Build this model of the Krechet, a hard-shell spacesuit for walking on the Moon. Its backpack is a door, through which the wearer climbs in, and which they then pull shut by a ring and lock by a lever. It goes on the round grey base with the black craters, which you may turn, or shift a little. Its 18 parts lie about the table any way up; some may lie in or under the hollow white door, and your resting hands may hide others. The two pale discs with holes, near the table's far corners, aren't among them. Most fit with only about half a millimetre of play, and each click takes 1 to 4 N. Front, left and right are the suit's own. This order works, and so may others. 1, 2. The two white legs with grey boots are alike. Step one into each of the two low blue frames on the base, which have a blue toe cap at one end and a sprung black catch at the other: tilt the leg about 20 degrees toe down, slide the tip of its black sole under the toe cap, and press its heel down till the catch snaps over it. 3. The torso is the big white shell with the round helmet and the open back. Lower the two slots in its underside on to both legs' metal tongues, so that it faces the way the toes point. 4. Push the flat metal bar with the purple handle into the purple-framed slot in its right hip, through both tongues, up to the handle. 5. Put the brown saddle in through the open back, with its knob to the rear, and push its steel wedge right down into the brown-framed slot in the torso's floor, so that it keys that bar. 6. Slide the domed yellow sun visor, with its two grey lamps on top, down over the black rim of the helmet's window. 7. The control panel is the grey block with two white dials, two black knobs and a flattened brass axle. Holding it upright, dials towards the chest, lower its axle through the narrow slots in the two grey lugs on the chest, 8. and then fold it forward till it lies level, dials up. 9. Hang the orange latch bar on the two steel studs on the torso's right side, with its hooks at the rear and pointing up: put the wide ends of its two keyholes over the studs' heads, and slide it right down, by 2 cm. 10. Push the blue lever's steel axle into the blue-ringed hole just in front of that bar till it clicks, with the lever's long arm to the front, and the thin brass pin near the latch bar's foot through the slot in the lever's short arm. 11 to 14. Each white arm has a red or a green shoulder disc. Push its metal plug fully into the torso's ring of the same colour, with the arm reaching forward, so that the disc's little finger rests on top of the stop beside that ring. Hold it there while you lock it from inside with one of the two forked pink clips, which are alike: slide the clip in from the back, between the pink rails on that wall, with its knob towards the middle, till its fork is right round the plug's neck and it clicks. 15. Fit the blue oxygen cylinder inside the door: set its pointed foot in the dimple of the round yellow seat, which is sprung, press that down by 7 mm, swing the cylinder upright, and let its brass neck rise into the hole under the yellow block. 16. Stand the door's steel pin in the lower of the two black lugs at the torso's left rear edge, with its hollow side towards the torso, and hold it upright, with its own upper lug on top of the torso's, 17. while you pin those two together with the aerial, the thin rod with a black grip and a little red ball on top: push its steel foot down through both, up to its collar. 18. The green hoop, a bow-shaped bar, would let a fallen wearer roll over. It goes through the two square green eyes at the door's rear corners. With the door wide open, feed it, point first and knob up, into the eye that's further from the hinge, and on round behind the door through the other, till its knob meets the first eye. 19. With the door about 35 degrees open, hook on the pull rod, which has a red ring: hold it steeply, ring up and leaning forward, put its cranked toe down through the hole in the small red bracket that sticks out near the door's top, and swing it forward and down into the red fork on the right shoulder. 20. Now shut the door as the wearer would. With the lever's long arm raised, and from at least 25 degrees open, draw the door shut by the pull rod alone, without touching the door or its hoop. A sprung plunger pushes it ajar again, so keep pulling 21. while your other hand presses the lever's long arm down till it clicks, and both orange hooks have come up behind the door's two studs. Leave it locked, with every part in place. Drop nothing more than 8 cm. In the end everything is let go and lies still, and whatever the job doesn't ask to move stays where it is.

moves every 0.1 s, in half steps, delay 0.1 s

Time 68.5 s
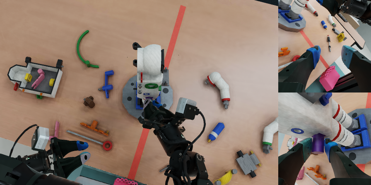C572 R506693310461536585569573501016e536661215 L468697277595508529528438427031e404641258

R504494507
R504496505
R503496503
R503496503
R501496504
R501496504
R503498503
R500500500
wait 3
R500500500500500500514
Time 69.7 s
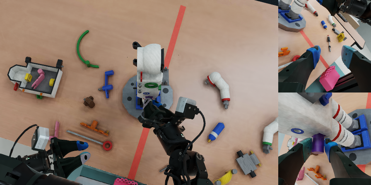C572 R506693310461536584569573501016e536661215 L468697277595508529528438427031e404641258

R500500500500500500514
R499502498498500501509
R497504497
R497504497
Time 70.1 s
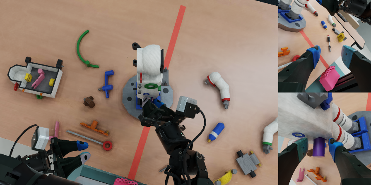C572 R506692311462536585569572501029e536661215 L468697277595508529528438427031e404640259

R497502497
hold
R512490469 L496506522519520522500
R525476443 L493512546536538546500
R565478458515504500500 L487510570547544555500
R591480490528508502500 L491506569549546554500
